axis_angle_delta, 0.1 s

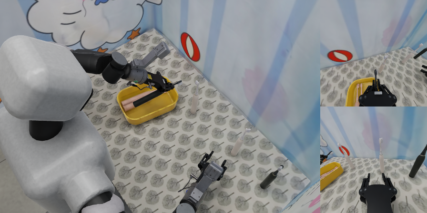R 418 -202 101, 91 33 -25, 30 -94 -17, 46. L 455 118 160, 69 -30 -66, -34 -94 7, 10. Camera 12 -403 1118, 32 42 -85, 80 -60 0

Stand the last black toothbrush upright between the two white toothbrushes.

right position: -0.9 2.7 0.0; rotation: 0.48 0.33 0.81 2.9; gripper: 4.6
left position: -0.3 -0.6 0.5; rotation: -0.41 -0.79 -0.47 3.6; gripper: 0.0
